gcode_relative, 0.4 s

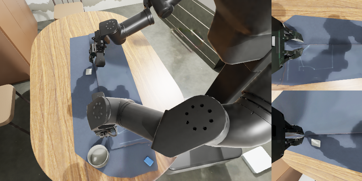R 533 -382 28, 32 -32 -89, 95 10 31, 9. L 475 115 26, 5 -21 -98, -99 -11 -3, 29. Camera 390 397 749, -10 -57 -82, -99 17 1

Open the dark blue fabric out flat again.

T1 G91 G1 X0.0 Y0.0 Z0.0 A0.0 B0.0 C0.0 S0.0
T2 G91 G1 X-0.4 Y0.5 Z-1.8 A0.0 B-0.2 C-0.4 S0.0
